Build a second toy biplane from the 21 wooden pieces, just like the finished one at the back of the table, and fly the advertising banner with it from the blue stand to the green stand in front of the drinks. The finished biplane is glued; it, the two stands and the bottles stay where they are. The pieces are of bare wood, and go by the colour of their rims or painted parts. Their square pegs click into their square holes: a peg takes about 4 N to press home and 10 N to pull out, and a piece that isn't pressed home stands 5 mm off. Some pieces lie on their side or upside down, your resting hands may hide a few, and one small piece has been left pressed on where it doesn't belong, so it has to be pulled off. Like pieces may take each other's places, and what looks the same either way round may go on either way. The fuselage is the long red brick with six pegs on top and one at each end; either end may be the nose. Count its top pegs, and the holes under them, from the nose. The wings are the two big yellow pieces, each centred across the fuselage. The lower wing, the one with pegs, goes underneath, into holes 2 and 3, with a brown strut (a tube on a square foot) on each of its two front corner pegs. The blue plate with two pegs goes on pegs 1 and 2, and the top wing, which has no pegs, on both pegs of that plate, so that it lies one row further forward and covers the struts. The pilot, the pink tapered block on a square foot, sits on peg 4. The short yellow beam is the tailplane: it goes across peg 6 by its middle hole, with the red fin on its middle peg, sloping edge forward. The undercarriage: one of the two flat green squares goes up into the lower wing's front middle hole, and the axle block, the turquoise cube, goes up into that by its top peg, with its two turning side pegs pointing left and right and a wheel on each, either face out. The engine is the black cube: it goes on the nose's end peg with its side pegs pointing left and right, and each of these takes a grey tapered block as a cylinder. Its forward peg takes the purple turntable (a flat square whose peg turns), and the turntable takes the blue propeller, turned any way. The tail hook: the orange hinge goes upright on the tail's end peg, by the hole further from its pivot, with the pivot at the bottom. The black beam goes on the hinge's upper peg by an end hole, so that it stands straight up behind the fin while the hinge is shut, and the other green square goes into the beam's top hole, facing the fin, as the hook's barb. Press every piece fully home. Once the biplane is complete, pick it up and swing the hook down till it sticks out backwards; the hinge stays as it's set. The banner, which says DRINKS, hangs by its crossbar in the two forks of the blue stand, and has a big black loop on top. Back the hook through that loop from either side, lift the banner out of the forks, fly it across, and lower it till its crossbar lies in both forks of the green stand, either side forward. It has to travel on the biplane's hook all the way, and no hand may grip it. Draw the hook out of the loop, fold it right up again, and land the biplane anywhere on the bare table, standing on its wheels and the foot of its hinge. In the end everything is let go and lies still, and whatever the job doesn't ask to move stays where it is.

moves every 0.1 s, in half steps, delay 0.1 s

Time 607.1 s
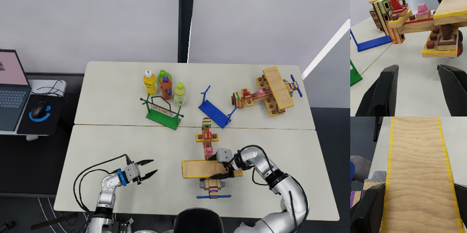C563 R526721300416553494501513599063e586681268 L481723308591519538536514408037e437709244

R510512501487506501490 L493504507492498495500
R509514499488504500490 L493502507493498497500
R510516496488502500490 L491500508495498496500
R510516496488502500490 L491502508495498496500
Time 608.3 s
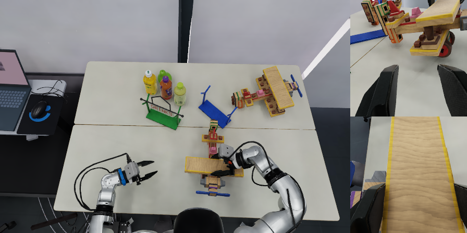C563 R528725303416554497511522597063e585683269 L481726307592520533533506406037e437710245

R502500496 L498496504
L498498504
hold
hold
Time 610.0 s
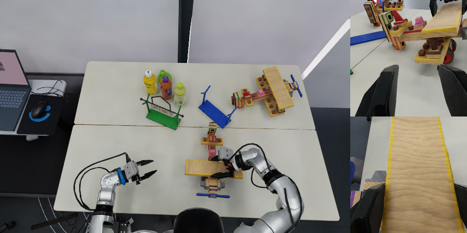C563 R529730302415552496509522597063e585686269 L481725308592519534534506406037e437710246

R501510497
R501510497
R500510496
R500510496
R501508494
R502508496
R502508496
R502508496
R502506496
R502506496
R502508496
R502510496
R502508496
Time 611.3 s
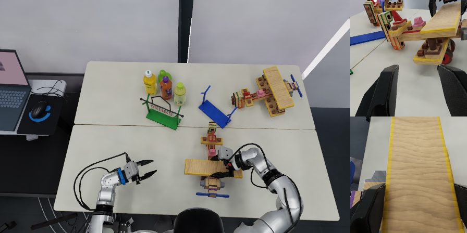C563 R528730303415552496509522597063e584686270 L481725308592519534534506406037e437710246

R502508496
R502508496
R502508496
R502508496
R502508496
R502508496
R502508496
R501504497
R500502500499500498490
R500502500499500498519
R502502499500500500519
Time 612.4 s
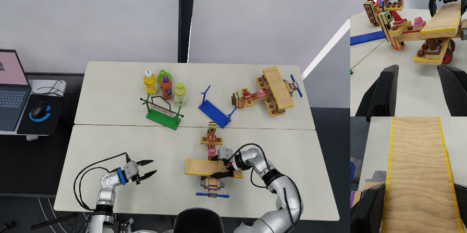C563 R528731303415552496509522597065e584686270 L481725308592520534534506406037e437710246

R500498500500500500514
R499494503
R499494503
R499494503
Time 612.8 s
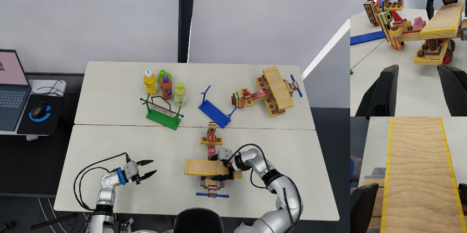C563 R529732302416553496509522597081e584687270 L481725308592520534534506406037e437710246

R499494503
R505488504
R512482504
R519472505
R522466505
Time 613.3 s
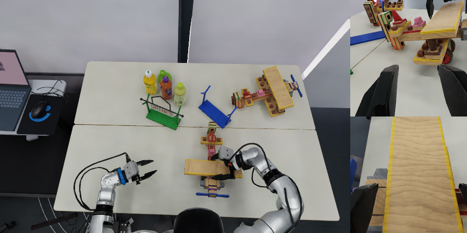C563 R529730303416553496508521597081e584686269 L481725308592520534534506406037e437710246

R522452505500502500500
R522444505502502499500
R527430502506506491500
R531422500510508486500
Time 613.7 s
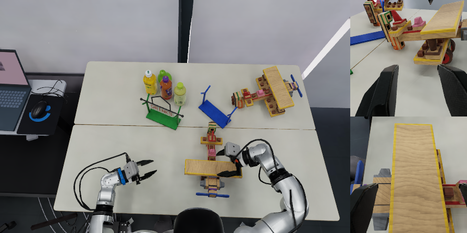C563 R534721304417555498510519598081e586681268 L481725308592520534534506406037e437710246

R537438503509506485500
R541460505505504490500
R532486506503502493500
R520494506
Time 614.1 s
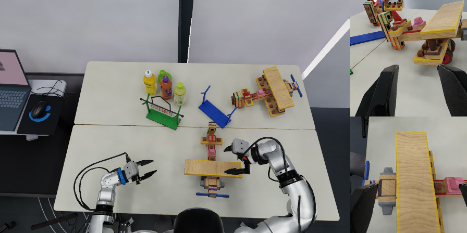C563 R540711305420560503514513598081e587675264 L481725308592520534533506406037e437710246

R507500503
R504500502
hold
hold
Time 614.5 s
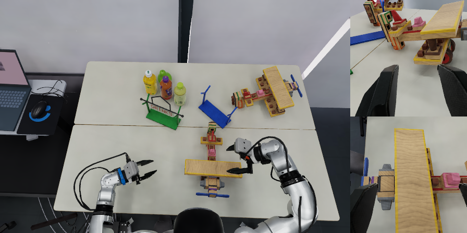C563 R541711305421561504514512598081e587674264 L481725308592520534533506406037e437710246

hold
hold
hold
hold
